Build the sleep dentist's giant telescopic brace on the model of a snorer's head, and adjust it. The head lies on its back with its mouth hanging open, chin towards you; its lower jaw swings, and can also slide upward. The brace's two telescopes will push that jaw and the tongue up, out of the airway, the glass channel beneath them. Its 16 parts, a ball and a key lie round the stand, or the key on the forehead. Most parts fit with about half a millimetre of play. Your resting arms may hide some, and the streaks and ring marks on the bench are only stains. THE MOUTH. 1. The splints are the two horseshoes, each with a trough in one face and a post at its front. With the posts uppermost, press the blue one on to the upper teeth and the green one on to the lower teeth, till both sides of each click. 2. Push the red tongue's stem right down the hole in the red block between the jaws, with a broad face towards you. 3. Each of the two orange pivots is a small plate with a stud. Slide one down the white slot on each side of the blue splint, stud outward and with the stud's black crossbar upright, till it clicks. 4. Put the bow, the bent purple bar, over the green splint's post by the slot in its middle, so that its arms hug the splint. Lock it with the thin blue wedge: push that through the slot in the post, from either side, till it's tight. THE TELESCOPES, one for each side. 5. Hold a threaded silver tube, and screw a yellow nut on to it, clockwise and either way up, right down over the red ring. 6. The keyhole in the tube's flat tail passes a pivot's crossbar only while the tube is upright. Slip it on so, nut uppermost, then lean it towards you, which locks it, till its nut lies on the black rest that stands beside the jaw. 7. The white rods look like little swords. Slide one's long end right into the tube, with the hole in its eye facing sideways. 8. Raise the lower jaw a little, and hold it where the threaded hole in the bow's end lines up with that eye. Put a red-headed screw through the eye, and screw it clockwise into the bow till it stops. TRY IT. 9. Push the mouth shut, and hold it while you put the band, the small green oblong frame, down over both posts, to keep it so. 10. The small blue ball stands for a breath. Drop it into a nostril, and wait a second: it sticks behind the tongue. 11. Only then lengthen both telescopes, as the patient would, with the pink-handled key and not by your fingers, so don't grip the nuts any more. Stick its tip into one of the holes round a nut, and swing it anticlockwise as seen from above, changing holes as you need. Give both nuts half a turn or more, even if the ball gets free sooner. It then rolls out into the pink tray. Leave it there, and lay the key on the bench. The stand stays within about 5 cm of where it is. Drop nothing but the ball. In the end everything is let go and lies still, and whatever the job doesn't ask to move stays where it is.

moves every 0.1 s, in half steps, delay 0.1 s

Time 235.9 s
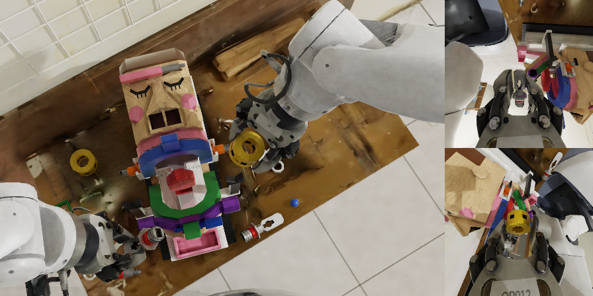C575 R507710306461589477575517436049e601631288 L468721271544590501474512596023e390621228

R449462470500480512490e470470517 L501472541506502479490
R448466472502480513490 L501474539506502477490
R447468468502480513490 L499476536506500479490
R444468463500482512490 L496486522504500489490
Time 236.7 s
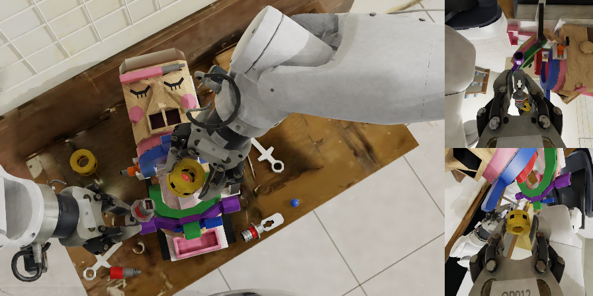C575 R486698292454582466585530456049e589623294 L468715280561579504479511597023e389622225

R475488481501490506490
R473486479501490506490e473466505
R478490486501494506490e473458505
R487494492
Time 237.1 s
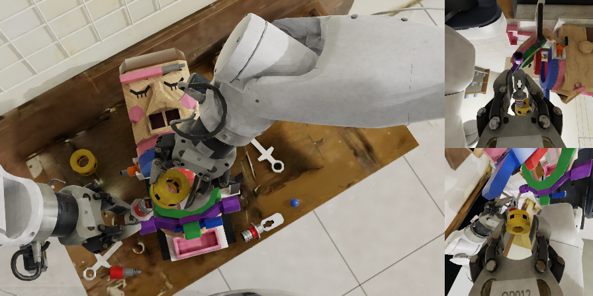C575 R481696288452580463586534462049e585620294 L468715281561579505478511597023e389622225

R489494492500496502490
R487492492
R487494494502496502490e482472501
R487494494e478466500
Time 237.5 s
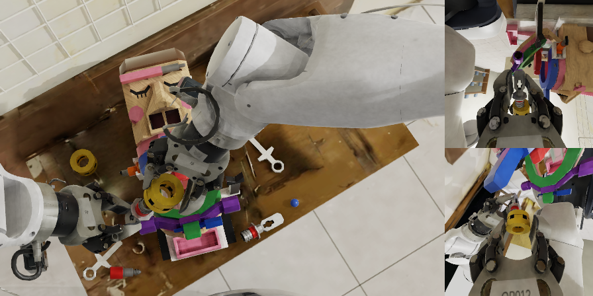C575 R479695286452579462587535464049e582617295 L468715281561579504479511597023e389622225

R491494496502496502490
R494496499
hold
Re494486499
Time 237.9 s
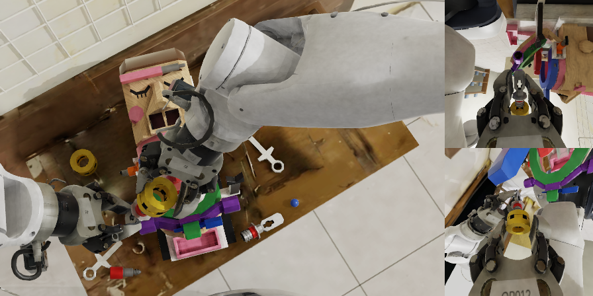C575 R478694285452579461587536466049e579613295 L468715281561579504479511597023e389622225

Re494486499
hold
hold
hold
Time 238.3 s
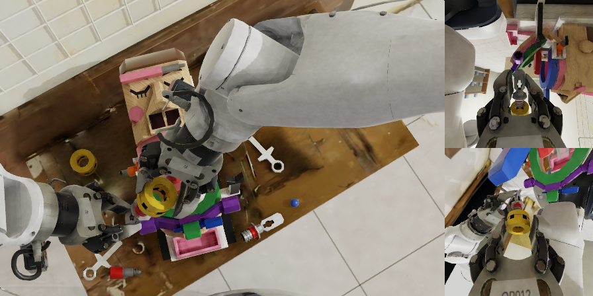C575 R478695285452579461587536466049e578612295 L468715281561579504479511597023e389622225

hold
R496504499
R490510498
R491516496
R493516495
R496512497e484488501
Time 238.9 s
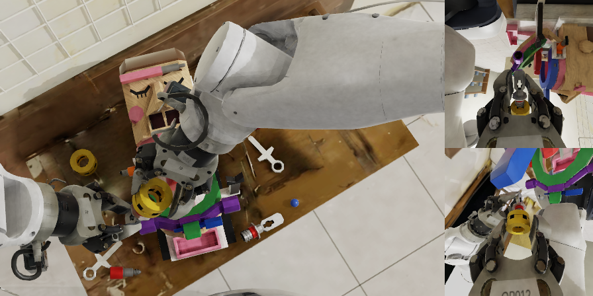C575 R476696285452578461587536466049e577612295 L468715281561579504479511597023e389622225

R494512497e482486501
R496514497
R496512497
R498506498
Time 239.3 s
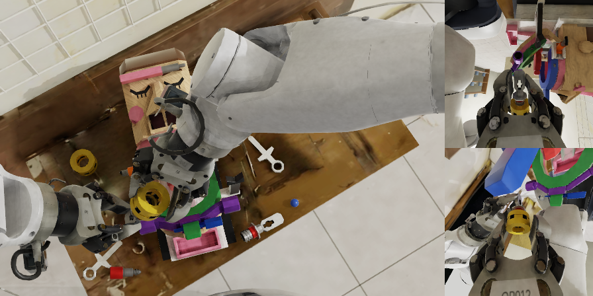C575 R475699284452578461587536466049e574611295 L468715281561579504479511597023e389622225

hold
hold
hold
R500502500500500500518
R500502500500500500518
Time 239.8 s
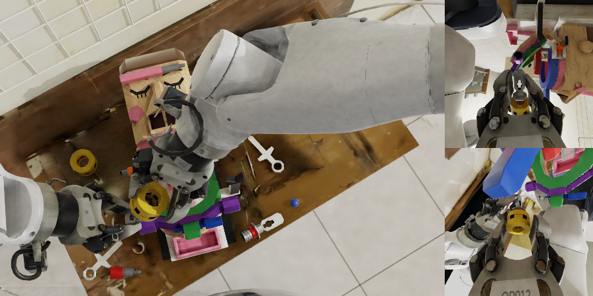C575 R475699284452578461587536466052e574612295 L468715281561579504479511597023e389622225

R500502500500500500513
hold
hold
hold
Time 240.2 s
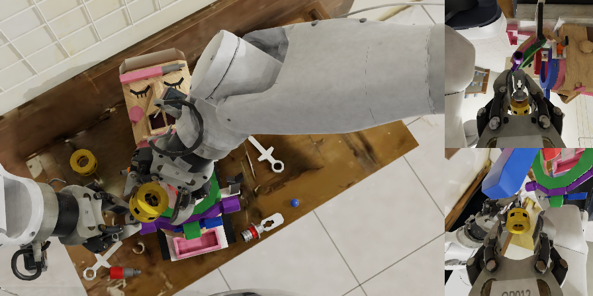C575 R475699284452578461587536466065e574611295 L468715281561579504479511597023e389622225

hold
R500500500511504496500
R502500502520508491500
R501494494522508490500
R499492496524508492500
R499492494535464507500
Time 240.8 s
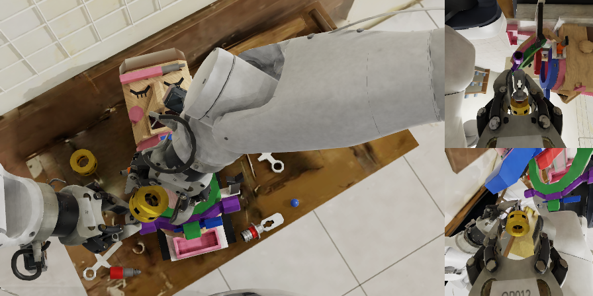C575 R475700285455587478587536465065e573608295 L468715281561579504479511597023e389622225

R501494494543422518500
R501498496547408521500
R502500498547408519500e492490499
R504500499547408519500e494492499
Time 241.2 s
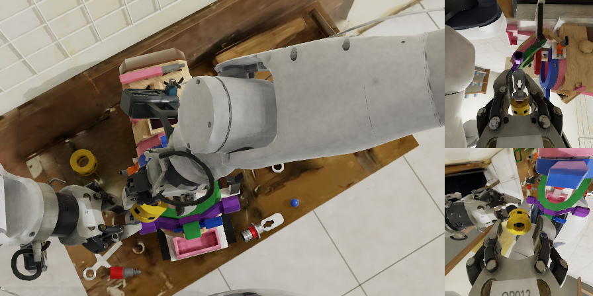C575 R475699285455587480583549527065e571604294 L468715281561579504479511597023e389622225

R500498498545410520500
R502500498547410521500
R504500501547410521500
R506500499547410519500e496492497
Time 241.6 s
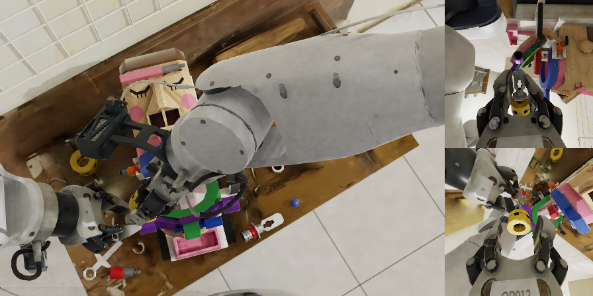C575 R474698285455587480535538586065e569601293 L468715281561579504479511597023e389622225

R504500501547410519500e500500500
R499498496545408520500
R499498496547408521500
R502498500547410521500
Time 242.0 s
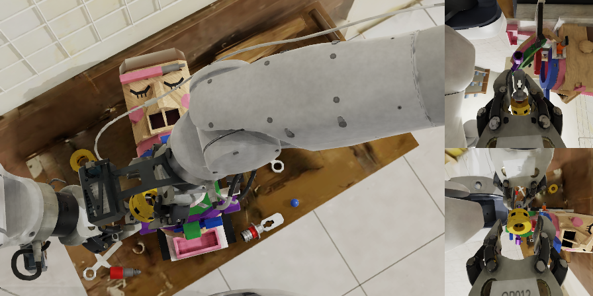C575 R474698285455587481466504594065e568600293 L468715281561579504479511597023e389622225

R502500498545410520500e513514505
R502500498545410520500e519524508
R497498495545410522500
R497496493543412522500
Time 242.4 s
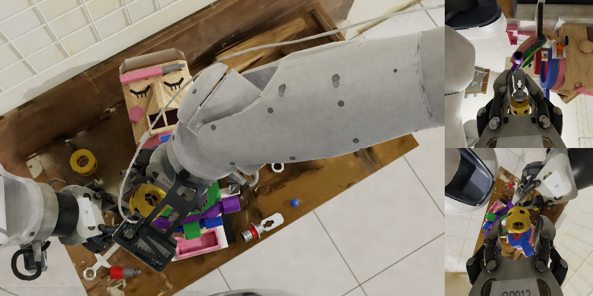C575 R474698285455587481418468548065e570601293 L468715281561579504479511597023e389622225

R501498494526446513500
R501498496528444513500e506504501
R498498500541420520500e502498500
R496496497545408522500
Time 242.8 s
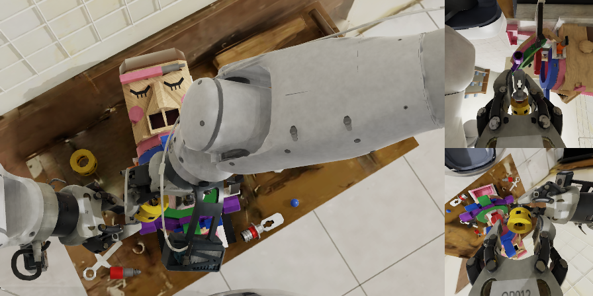C575 R475699284455587481412453491065e570601293 L468715281561579504479511597023e389622225

R501498496545408520500
R502498498547408521500
R502500500547408521500
R502500498547408521500e493488495
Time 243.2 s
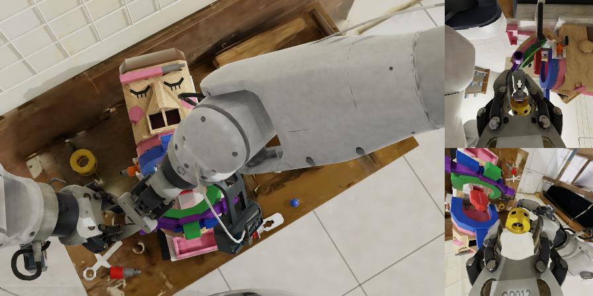C575 R475699284454587480451456425065e567597292 L468715281561579504479511597023e389622225

R502500498547408521500e496492497
R501498496545408522500
R501498496524448511500
R502498498506488501500
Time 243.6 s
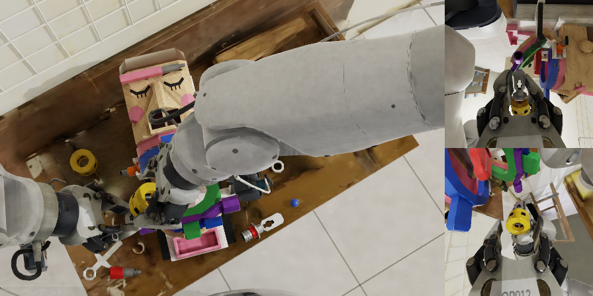C575 R475699284455587479512483402065e566595291 L468715281561579504479511597023e389622226

hold
hold
hold
R500498498500500500495
R500498498498500500495
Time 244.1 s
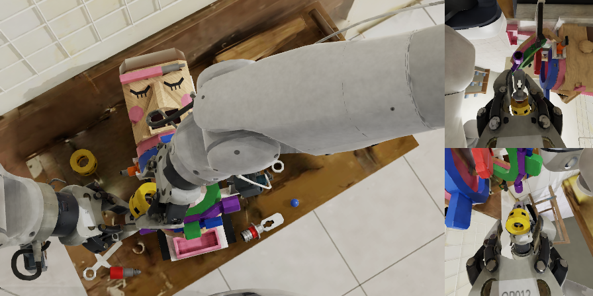C575 R475699284455587480515485402065e565594290 L468715281561579504479511597023e389622226

R500500500498500500495
R500500500500500500495
R500500498500500500495
R500500498500500500495
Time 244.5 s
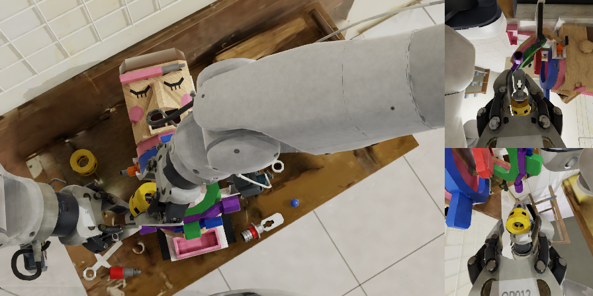C575 R475699284455587479515484402058e565594290 L468715281561579504479511597023e389622226

R500500500500500502495
R500500500500500502495
R500500500500500500495
R500500498500500500495
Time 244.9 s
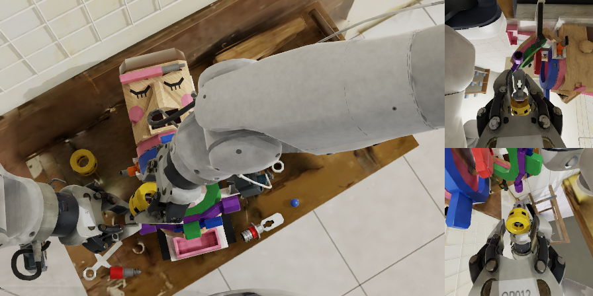C575 R475699284454587479515485402051e565594290 L468715281561579504479511597023e389622226

R500500498500500500495
R500500498498500500495
R500500498498500500495
R500500498500500500509
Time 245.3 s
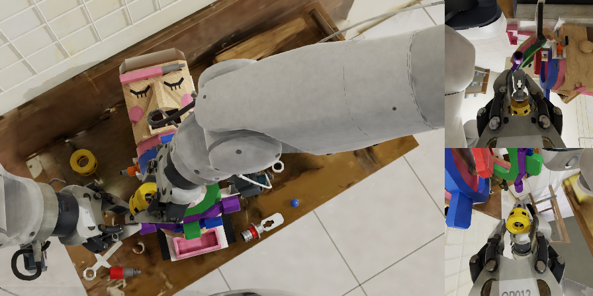C575 R475699284454587480515485402049e565594290 L468715281561579504479511597023e389622226

hold
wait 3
R499506496
R495510495
R495508495477540490500
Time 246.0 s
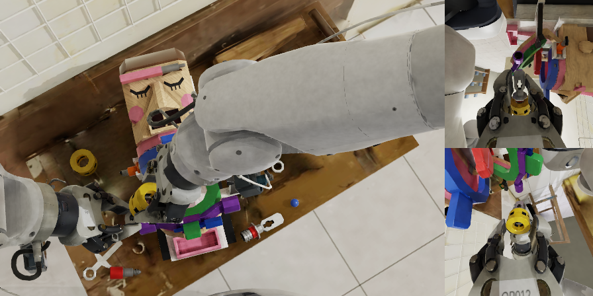C575 R475699284454587480515485402050e566595291 L468715280561579504479511597023e389622225

R498506498457580480500
R499504496451592479500 L506496501
R499504496451592479500 L504496501
R499504494449592478500 L504496501
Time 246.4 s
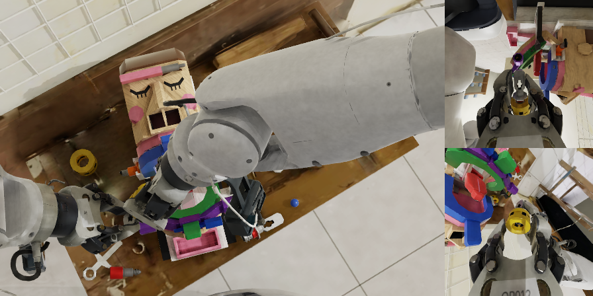C575 R474699284454587480459460418050e567598292 L468715280560580504478511597023e389622225

R497504493449594478500 L504496501
R497504495451594481500e534566516 L504496501
R497502495451592481500e534572514 L504496501
R495502493449592480500 L504496501
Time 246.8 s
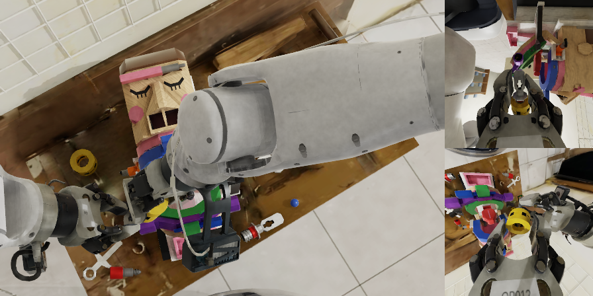C575 R474700284455587481414451482050e572607294 L468715280561579504478511597023e389622225

R495502495449594478500 L504496501
R495502495449594478500 L504496501
R497502495447600478500 L504496501
R496502497445604478500 L504496501
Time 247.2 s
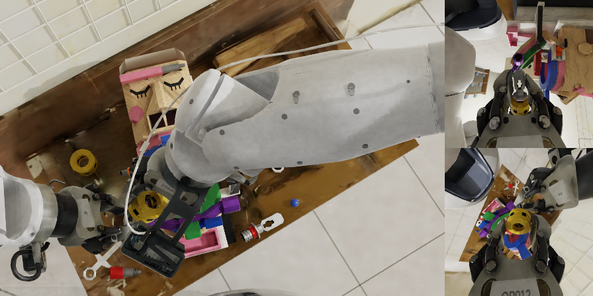C575 R474700284455587480420471553050e575615296 L468715280560580504478511597023e389622225

R498502500445606476500 L504496501
R500504502446604474500e508536501
R500504502449598476500e512548500
R498504500451596479500
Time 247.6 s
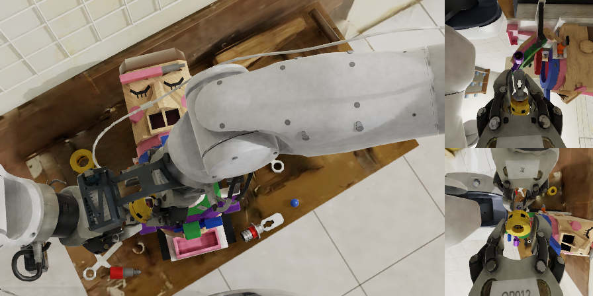C575 R473700284455587480479511597050e576619296 L468715280561579504479511597023e389622225

R498504500451594477500
R498504500449594478500
R498504500449596478500e516568493
R498504498449596478500e514580488
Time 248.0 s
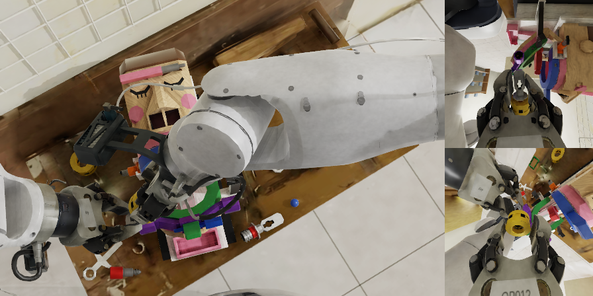C575 R473700285456587480548542577050e578627295 L468715280561579504479511597023e389622225

R499504496449596478500
R499504496449594478500
R497502495449594480500
R500502498445600476500
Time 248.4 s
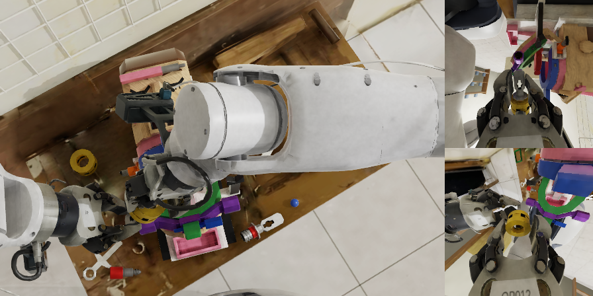C575 R473701285454587480587548508050e581639293 L468715280561579504479511597023e389622225

R505504497438612470500e499482504
R509506498429628465500
R513508496422644459500e499482504
R521510496413654452500e500492502 L505500497
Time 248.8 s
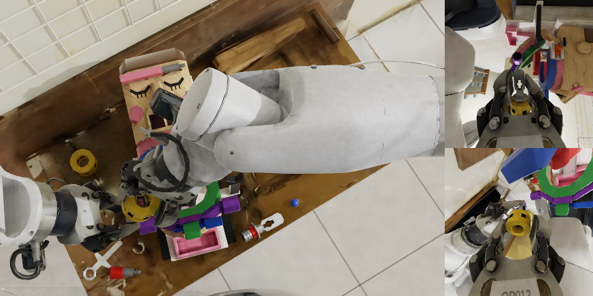C575 R471700285450584480583541463051e581639293 L467715281561579505478511597023e389621225

R530516493404662446509e501512496 L507500495
R538520491424622451500 L507500493
R539518485448574462500e501514496 L508502491
R527514487477526480500 L501504494
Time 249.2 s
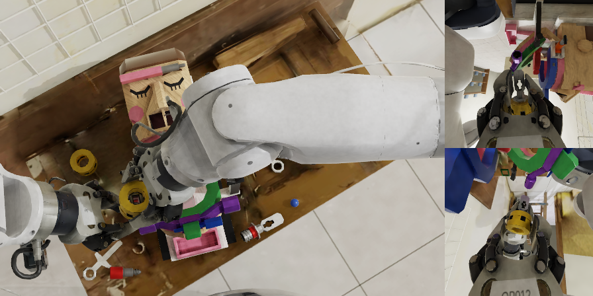C575 R471700285451585481539502408051e581639293 L469714281561579505479511597022e389621226

R505504493492504497500 L494504499
R503504494 L494504501
R503504494 L494504501
R501504494 L494504501
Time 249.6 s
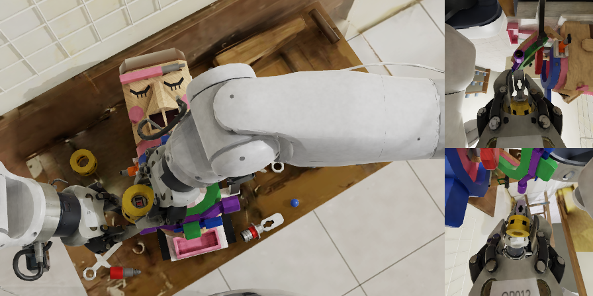C575 R473701284454586479533495406051e581640293 L469715280562579504479511597022e389622226

R501502496 L494504501
R501502496 L494504501
R501502496 L494504501
R501502494 L496504499
R501502494 L496502499
R501502494
R501502494
R501502494
R501502496
R501500496500500500515
R501500496500500500515
R500500500500500498510
R499500504
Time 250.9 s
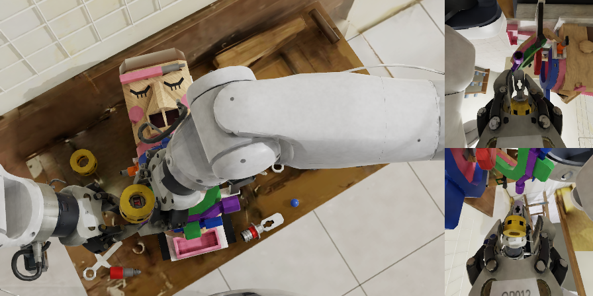C575 R474702283455586478534494406065e581640293 L468715280561579504479511597022e389622225

R499500506
R499500506
R499498506
R499498506498500498500
R499498506495498495500
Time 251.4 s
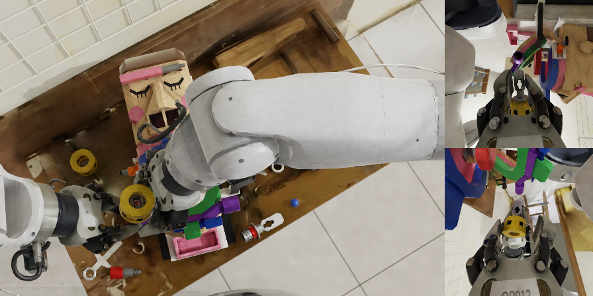C575 R474702283456587477534492406066e580640293 L468715280561579504479511597022e389622225

R499498508517456507500
R499496508541418522500e497518495
R499498504546408527500e499526492
R494496499542408528500
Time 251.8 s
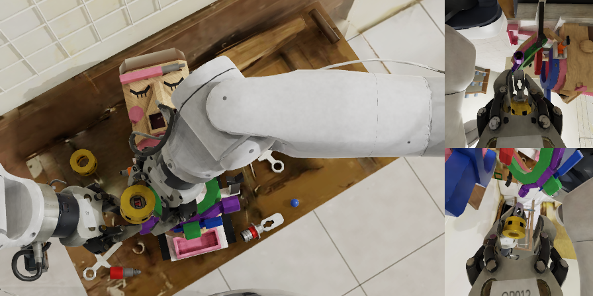C575 R474702284458588477568513427067e579640293 L469715280561579504479511597022e389622225

R497494495542406526500
R503498494548400525500 L497502504
R510502502558388527500e484398519
R516504501564374528500e479392516
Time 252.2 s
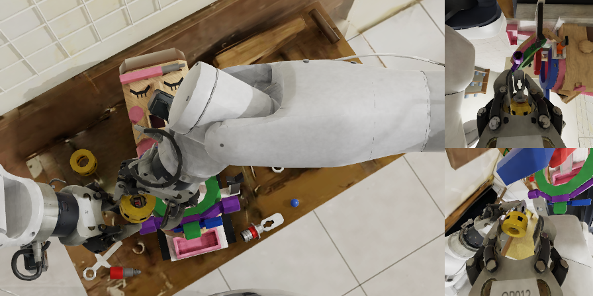C575 R471701284454586476589543484067e578634294 L468715281561579505478511597022e389622225

R520504502550400517500e482414511 L503500496
R528508501534434504500e489444506 L503500496
R519506510514476499500 L503500496
R504502509
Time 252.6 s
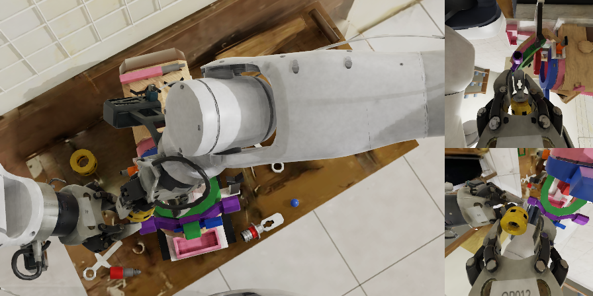C575 R473701283458587476582548531067e576625296 L468715281561579505478511597022e389622226

R501502506
R501502506
R501500506
R501500506
R501500508
R501500508
R501500508
R501500508
R501500508
R501500506
R499500506500500500495
R499500506500500500495
R499502506502502500495
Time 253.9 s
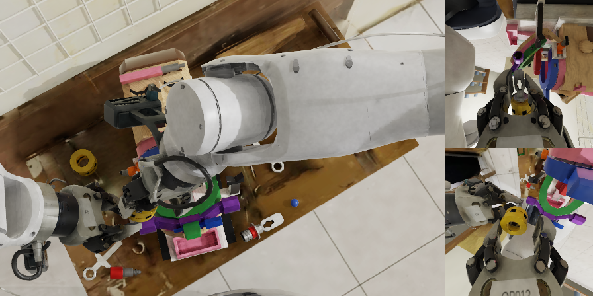C575 R473701284458587475582548532064e576624296 L468715281561579505479511597022e389622226

R501502504502502500495
R502502502500500500495
R502502500500500500495
R500502502500500500495
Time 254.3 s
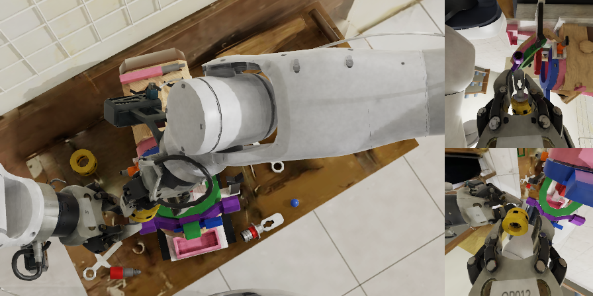C575 R473701284457587476581549532060e576624296 L468715281561579504479511597022e389622226

R500502502500500500495
R500502502500500498495
R502502502500500498495
R502502502500502500495
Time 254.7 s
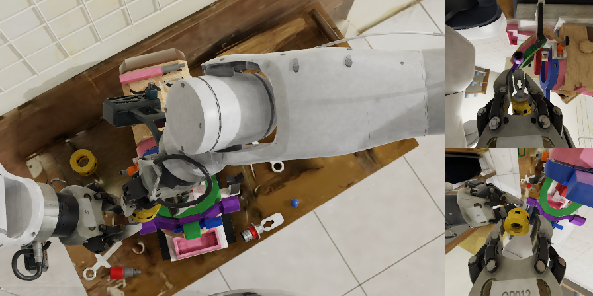C575 R473701284458587475581549532055e576624296 L468715281561579504479511597022e389622226

R502502502500502500495
R502502502500500498495
R502502500500500498495
R502502500502500500495
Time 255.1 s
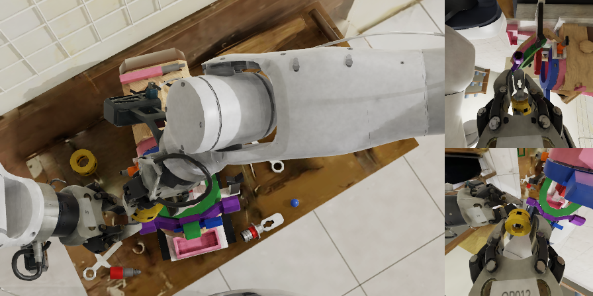C575 R473701284458587475582549531050e576624296 L468715280561579504479511597022e389622226

R502502500502500500495
R502502500500500498495
R500502500500500498509
hold
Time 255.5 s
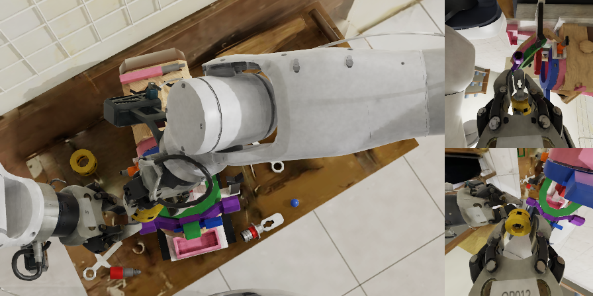C575 R473701284458587476582548532050e576624296 L468715280561579504479511597022e389622226

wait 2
R502500502
R499500504
R499500504479540490500
R499500504461580479500
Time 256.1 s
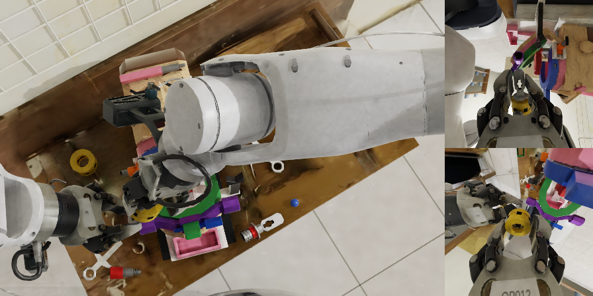C575 R473701284458587476584548526050e576625296 L468715281561579504479511597022e389622226

R500502502456592476500e518562491
R500502500454592475500e509518498
R502500500450602473500
R504502501443616467500
